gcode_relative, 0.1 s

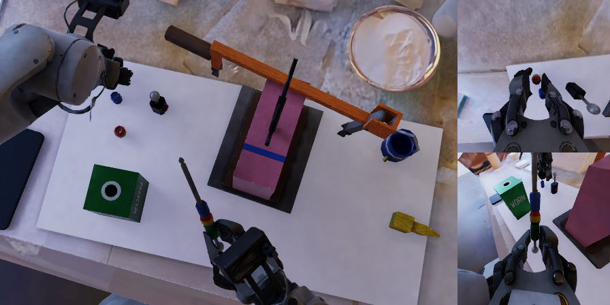R 249 61 72, 38 87 -31, 87 -45 -19, 16. L 436 306 39, 33 2 -94, 6 -100 0, 17. Camera 222 25 864, 18 7 -98, 36 -93 0

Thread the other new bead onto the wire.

T1 G91 G1 X0.0 Y0.0 Z0.0 A0.0 B0.0 C0.0 S0.0
T2 G91 G1 X-6.4 Y-9.7 Z13.4 A-1.6 B-0.1 C-2.8 S0.0
